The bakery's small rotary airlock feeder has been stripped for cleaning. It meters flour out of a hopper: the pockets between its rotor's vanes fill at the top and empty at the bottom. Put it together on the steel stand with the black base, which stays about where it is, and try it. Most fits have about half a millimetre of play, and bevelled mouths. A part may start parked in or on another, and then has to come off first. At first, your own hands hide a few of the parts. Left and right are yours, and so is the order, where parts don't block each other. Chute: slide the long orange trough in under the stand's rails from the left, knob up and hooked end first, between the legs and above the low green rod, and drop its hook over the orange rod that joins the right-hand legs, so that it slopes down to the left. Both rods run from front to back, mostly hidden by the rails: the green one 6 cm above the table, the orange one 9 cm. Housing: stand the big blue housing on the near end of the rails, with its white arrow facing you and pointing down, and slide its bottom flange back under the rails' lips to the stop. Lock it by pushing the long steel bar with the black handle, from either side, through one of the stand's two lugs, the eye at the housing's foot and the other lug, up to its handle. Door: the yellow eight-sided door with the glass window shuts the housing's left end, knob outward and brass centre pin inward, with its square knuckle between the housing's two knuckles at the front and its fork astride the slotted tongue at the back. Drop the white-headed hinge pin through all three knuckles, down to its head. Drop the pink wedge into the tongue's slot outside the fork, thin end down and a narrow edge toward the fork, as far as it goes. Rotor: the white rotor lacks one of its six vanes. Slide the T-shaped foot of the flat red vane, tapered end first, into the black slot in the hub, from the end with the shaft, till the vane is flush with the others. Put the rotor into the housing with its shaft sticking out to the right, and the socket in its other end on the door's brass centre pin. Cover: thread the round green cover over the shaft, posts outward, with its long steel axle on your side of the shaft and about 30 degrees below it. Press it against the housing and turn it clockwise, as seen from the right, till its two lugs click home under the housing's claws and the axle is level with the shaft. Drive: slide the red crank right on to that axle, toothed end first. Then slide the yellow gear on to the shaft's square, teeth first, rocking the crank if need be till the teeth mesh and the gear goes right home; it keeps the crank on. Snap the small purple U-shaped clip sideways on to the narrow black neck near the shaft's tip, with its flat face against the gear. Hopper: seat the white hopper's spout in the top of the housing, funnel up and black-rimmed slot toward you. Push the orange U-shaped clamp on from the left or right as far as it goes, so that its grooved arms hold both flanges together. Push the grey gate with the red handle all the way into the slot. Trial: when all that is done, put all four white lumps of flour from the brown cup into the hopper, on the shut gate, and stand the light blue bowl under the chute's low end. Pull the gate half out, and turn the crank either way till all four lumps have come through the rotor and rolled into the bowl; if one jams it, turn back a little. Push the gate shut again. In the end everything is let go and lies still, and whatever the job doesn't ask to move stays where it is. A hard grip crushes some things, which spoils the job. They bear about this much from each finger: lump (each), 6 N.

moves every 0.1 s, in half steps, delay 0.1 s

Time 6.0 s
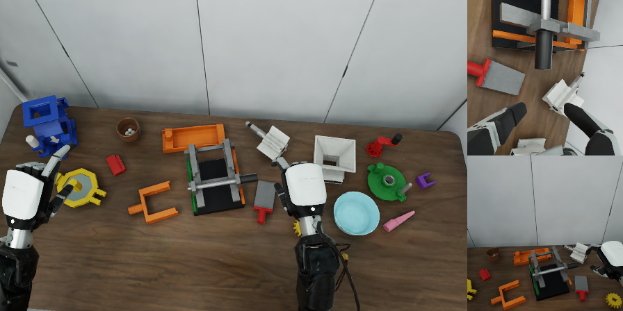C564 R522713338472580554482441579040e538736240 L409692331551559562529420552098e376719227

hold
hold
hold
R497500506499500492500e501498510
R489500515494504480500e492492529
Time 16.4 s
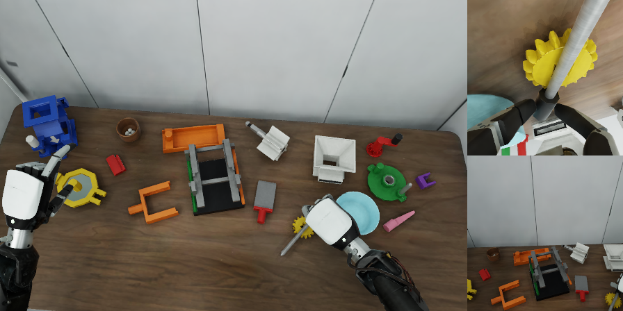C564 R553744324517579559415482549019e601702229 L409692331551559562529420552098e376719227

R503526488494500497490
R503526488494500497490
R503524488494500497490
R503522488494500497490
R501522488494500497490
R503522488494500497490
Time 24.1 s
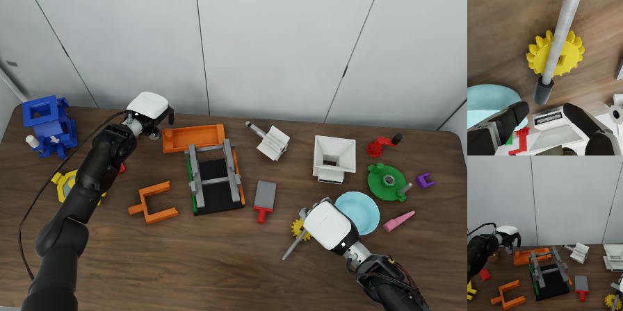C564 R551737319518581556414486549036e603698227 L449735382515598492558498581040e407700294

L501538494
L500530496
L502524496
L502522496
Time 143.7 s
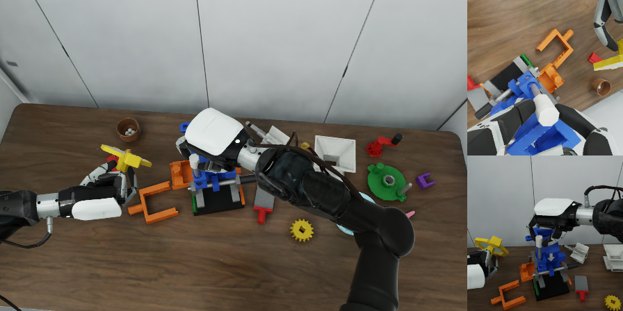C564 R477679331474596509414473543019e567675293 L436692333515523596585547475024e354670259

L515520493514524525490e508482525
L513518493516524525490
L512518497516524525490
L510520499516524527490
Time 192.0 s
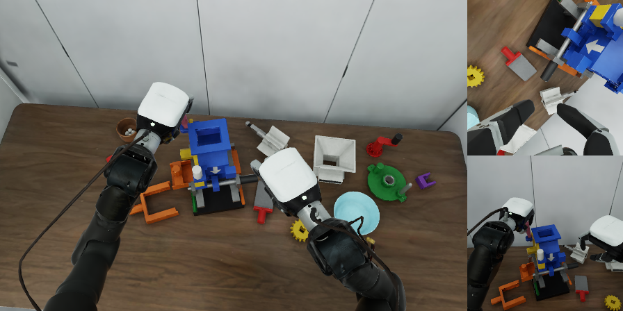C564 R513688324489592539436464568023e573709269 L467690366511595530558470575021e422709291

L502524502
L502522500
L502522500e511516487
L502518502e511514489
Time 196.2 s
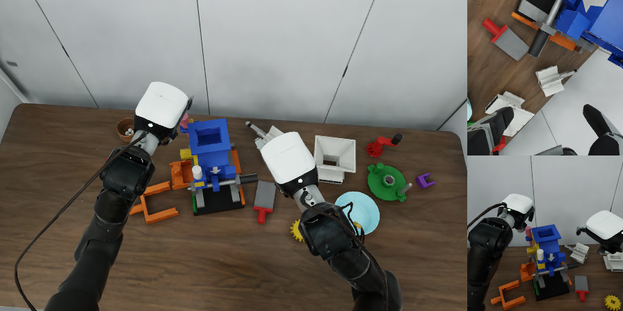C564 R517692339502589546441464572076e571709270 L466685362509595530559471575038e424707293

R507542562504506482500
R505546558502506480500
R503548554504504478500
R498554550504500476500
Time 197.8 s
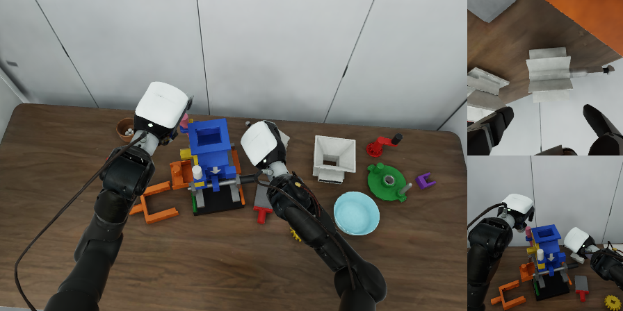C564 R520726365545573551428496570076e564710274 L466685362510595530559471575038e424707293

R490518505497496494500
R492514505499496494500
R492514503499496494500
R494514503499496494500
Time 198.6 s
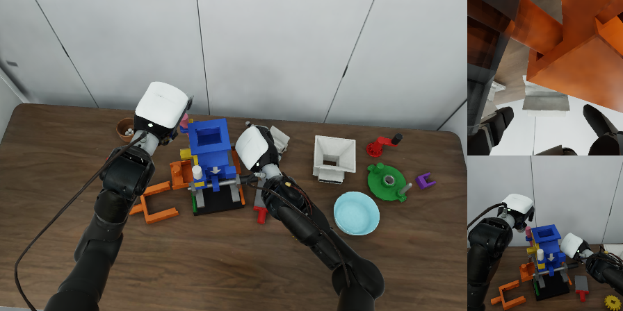C564 R518732365549570551426503567076e563709276 L466685362510595530559471575038e424707293

hold
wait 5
R509510509
R515522517
R524528518500504500500
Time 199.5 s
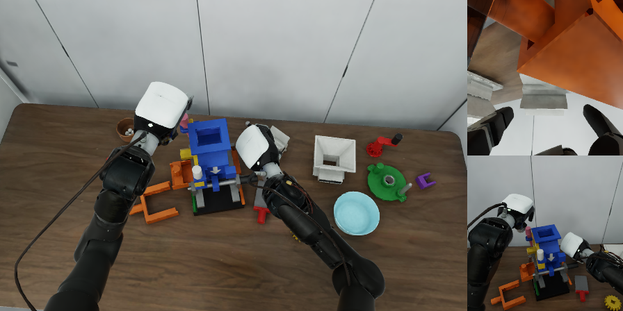C564 R518732367548570552425502566076e563709276 L466685362510595530559471575038e424707293

R526528518
R517524515
R511518511
R509514509
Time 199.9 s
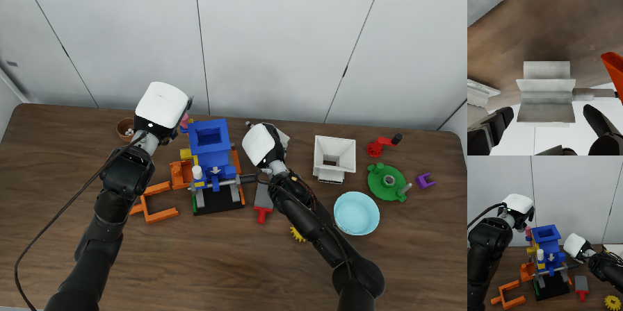C564 R523737370549571551426502568076e563709276 L466685362510595530559471575038e424707293

R509512507
R504508504502500498460
R500504502502500498460
R498502500502500500460
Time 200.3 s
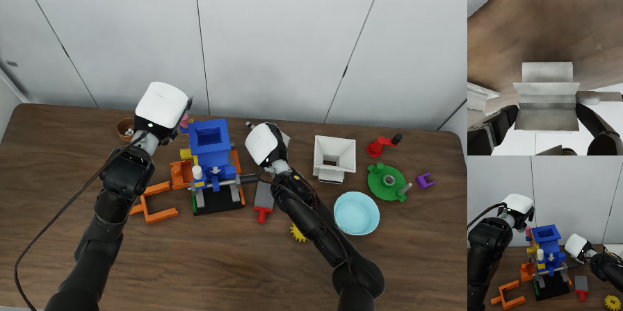C564 R524738372549571551427502568061e563709276 L466685362510595530559471575038e424707293

R498500500500500500460
R498500500500500500460
R496480500
R496462498
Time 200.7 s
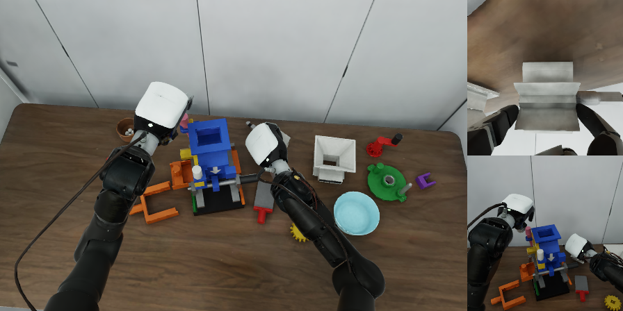C564 R524738372549571551427502568062e563709276 L466685362510595530559471575038e424707293

R496446500
R499432506
R503450508
R503474506
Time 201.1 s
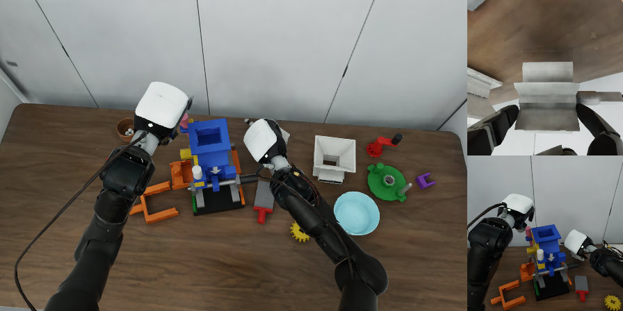C564 R523731371549571551426503568062e564707277 L466685362510595530559471575038e424707293

R502492500
R502496500
R502494500
R502496500
R500494500
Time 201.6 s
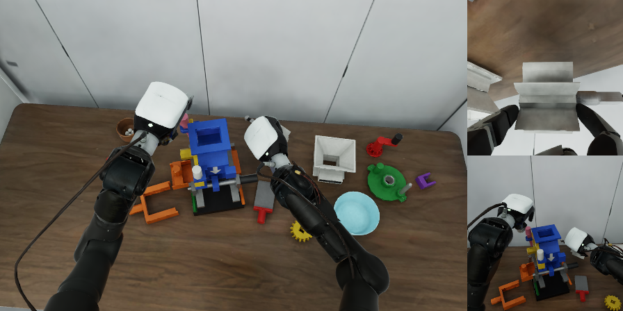C564 R524730371549570551426502568062e564706278 L466685362510595530559471575038e424707293

R500496500
hold
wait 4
R507474487504496504490 L479494484497504492495
R516448473509494509490 L459488465495508484495
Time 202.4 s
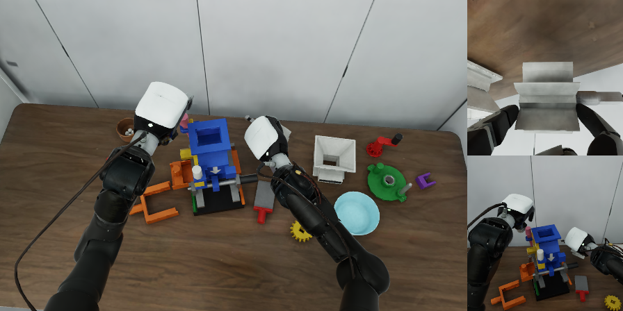C564 R524729371548571552426501567062e566706277 L467685362511595529560470575039e423707293

R525434468511494513490 L438484461496506482495
R523434466509494513490 L443490467494508482495
R519436466509492511490 L451496470491510483500e426498484
R515434467511490511490 L454498474489510485500e420492483
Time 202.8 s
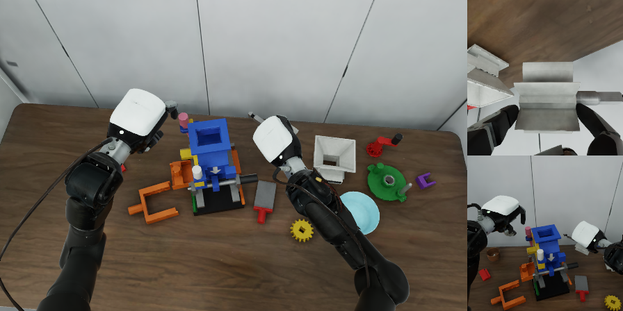C564 R527716365539571558423491563062e574704273 L459682354526594522562466571036e414708291

R512456479509492507490e539480485 L461500489495502492500
R506458475509492507490e539478485 L471502490493504493500
R503448468509490507490 L484506479489510487500e450494484
R501434460513486509490 L480508480487512485500e442492479
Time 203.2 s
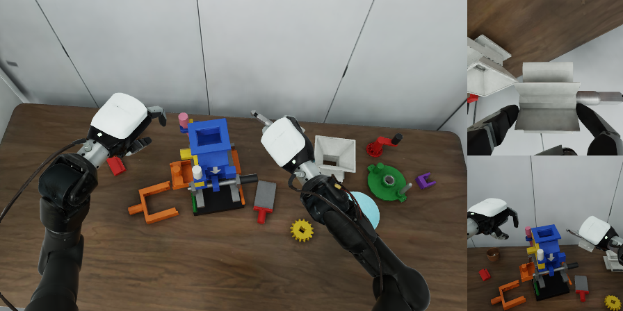C564 R529707360532570564420483558062e582701270 L454682349535592514564465568036e404707288

R504452474511490507490 L475508492491504493500
R499458470508490505490 L481510490491504493500
R493456460506486505490 L490508479487510487500
R490442451511482507490 L488510475485510485500e452494476
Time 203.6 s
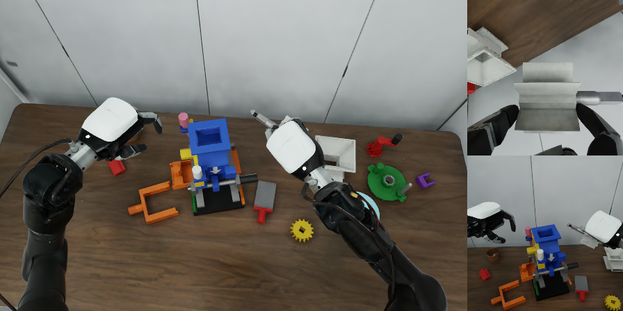C564 R528697353523568570417476551062e587698266 L452683345543590505566465566036e396706285

R495458468508490505490 L485508487491504491500e448486478
R491466467508488505490 L481512488492504495500
R482464455507484507490 L492514473487510489500
R477454446509480507490e530476477 L493512468485510485500
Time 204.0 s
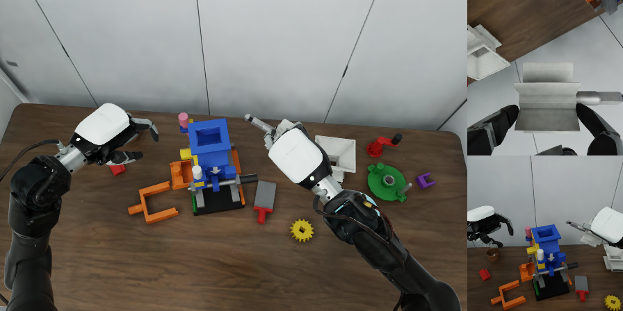C564 R526688346513565575414470541062e592695263 L450683341551586495567464565036e389705282

R487466465508488505490e523478484 L492508483489506491500e466494479
R481474465506486505490 L494508478489508491500e460490475
R468476453505480508490 L491510469487510489500
R461470445507476509490 L495514462485510485500
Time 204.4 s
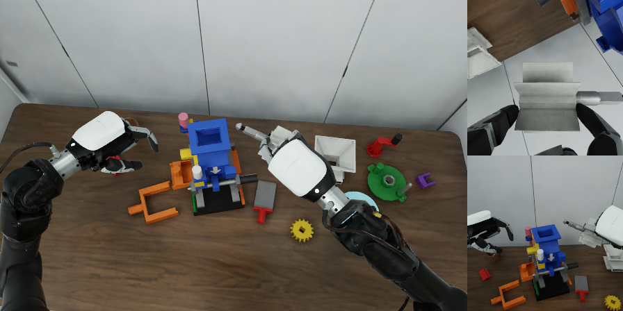C564 R522682337502562578411465530062e596692260 L450684335557580484569463562036e385705278

R455480446505474512490 L498510458487512483500
R451492448503472512490 L504506450486514481500e471506462
R456500460501476510490 L506506455489512485500e465498465
R455506462497476512490 L511506459489514487500
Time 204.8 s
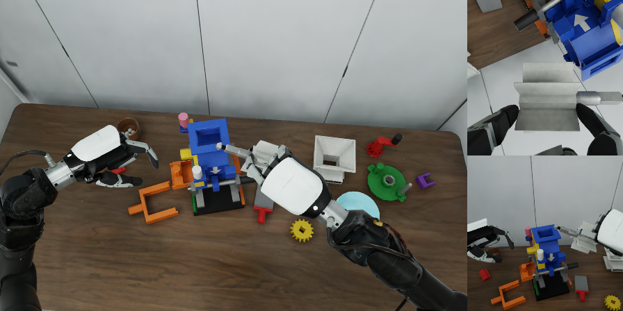C564 R513678327484559579410458513062e597692258 L451684326565570470570460559036e382707273

R446512458493474517490e494508503 L524498450489520483500
R453514466493478513490e496504502 L523496460493516485500
R455522468491478513490 L510500481497506492500e487498487
R447518464490474519490 L503502494e479488488
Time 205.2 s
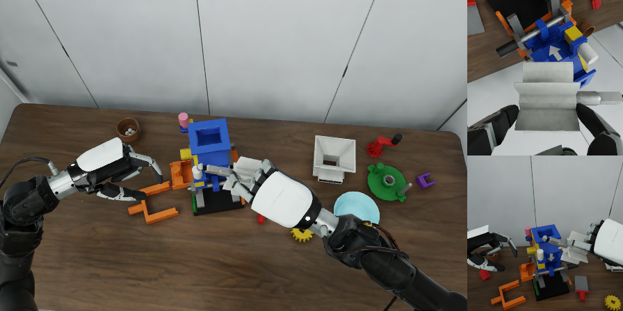C564 R504680320467559573413451500062e596694258 L454683318568561459572457555036e381709269

R457518471489480515490 L500506498
R458524473487480515490e486514505 L502504498
R451528470484476521490e483516508
R445532469480476526490
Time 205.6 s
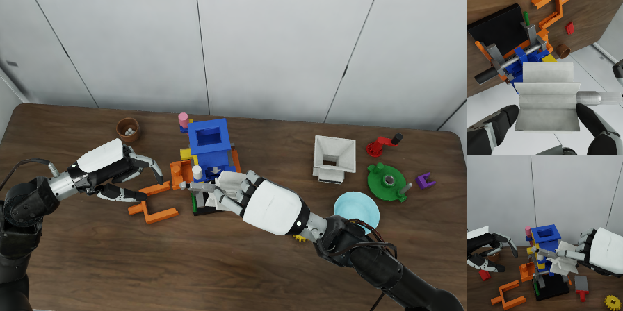C564 R496683313450560563419442490062e593698259 L454684318568561459571456555036e379707268

R445534471476476526490 Le488492497
R448538478474480528490 Le486490495
R453540486474482528490e465532509
R456546498472486528490e465528511
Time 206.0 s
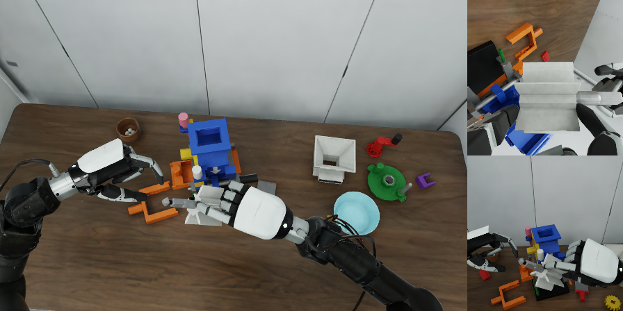C564 R486689308431557545432427488062e586704260 L455684318568561459571456555036e377706268

R460548507474492524490
R471534509481496518490
R478528506485498515490
R483524508487500513490e485504511
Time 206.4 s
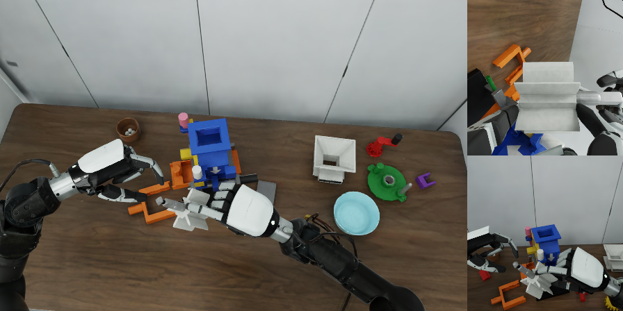C564 R480697309422552534443418496062e581709261 L455684318568561459572456554036e377706268

R485524509489500511490e489498515 Le486488495
R487524507493500507490 Le484486495
R489516507493500507490 L498502500
R490512505493500509490
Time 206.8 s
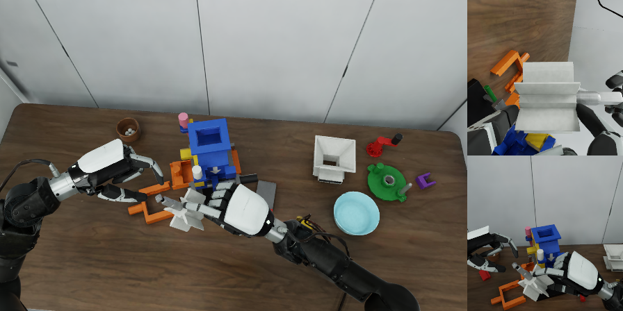C564 R477701311419550531448415501062e578710263 L455684318568561459571456555036e375705268

R490512505493500509490e493498511
R490512505493500507490e493494515
R490514503494500504490
R494506503
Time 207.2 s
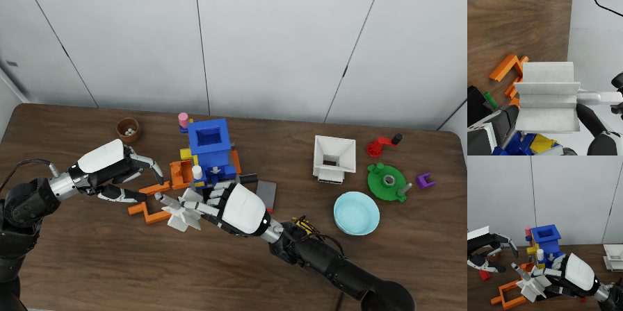C564 R476704312417549529451413505062e577710264 L455684318568561459572456555036e375705268

R496500500 Le490490497
Le492492497
hold
hold
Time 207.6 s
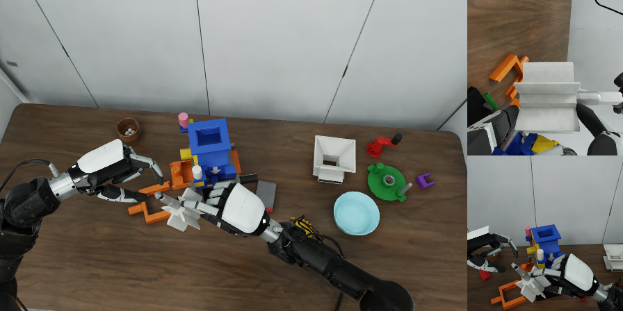C564 R476704312417548528451413506062e576711264 L455684318568561459571456555036e374704267

hold
hold
hold
hold
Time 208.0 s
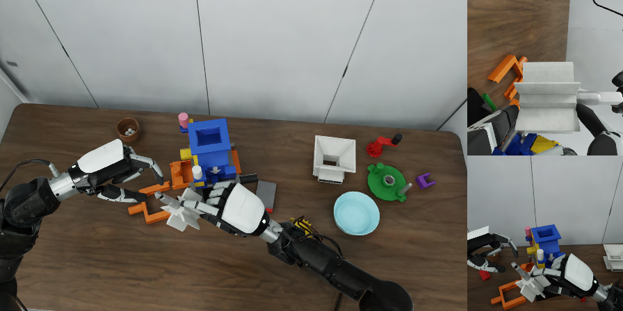C564 R475704312417547528452412506062e576711264 L455684318568561459571456555036e374704267

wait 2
L510510497
L519518492500502500500
L515516493
L515516493
L516516495
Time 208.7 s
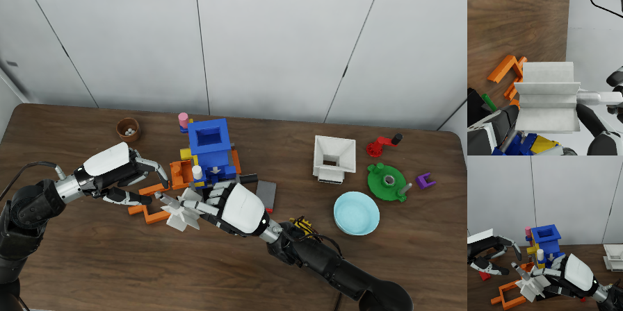C564 R475704312417547528452412506062e576711264 L457686317568561458572456554036e375705267

L517516492e500502498
L512512495e496496498
L507512493
L507512493
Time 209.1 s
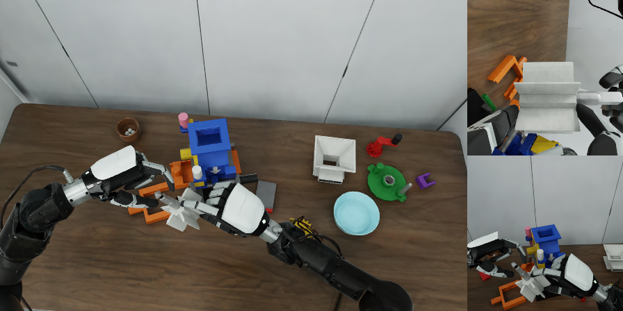C564 R475704312416547528452412506062e576711264 L460688316568560458572456553035e376706267

L506510496
L506510497
L510510495
L508510495
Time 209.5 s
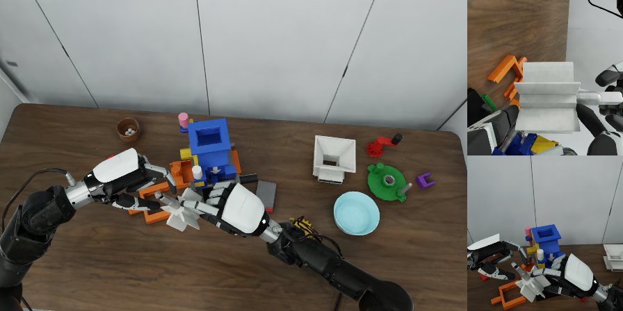C564 R475704312416547528452412506062e576711264 L461689315568561459572456553035e375706266

L504506498498500500495e494494501
L500504502498500502495e494492501
L500504502498500502495
L500500500500500500495
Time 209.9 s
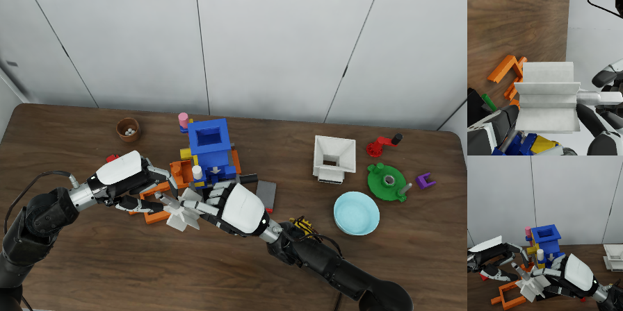C564 R475704312416547528452412506062e576711264 L462690314567561458572456553029e375706266

L500500500500500500495
L498502500500500500495
L500502500500500500495
L500500500500500500495
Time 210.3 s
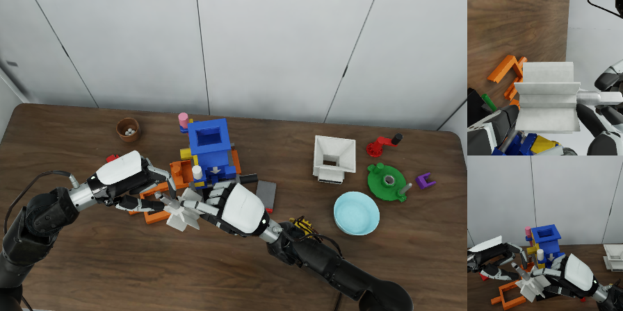C564 R475704312416547528452412506062e576711264 L462690314567561458572456553019e375706266

L500500500500500500495
L500500500500500500495
L500500500500500500495
L500500500500500500495
